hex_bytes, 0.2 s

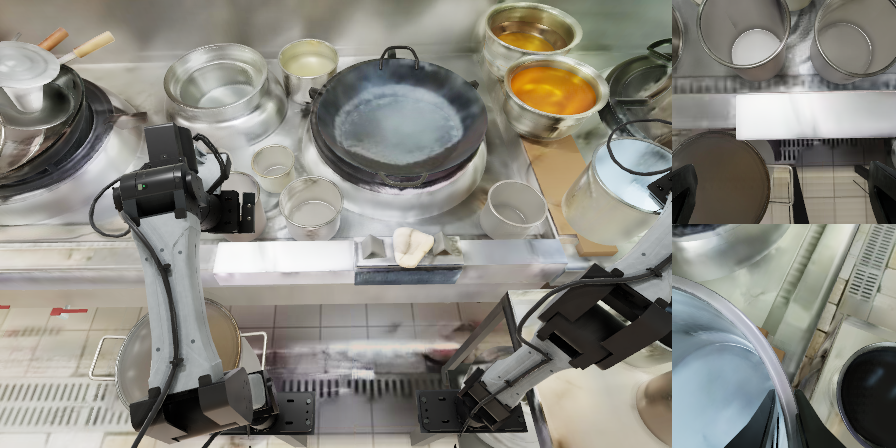R 595 558 396, 52 79 33, 42 9 -90, 11. L -217 550 385, 0 88 47, 100 0 0, 98. Camera 859, -2 83 56, 100 3 0

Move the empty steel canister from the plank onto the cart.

7418AA7367E17F5841FFF800800800800800800000
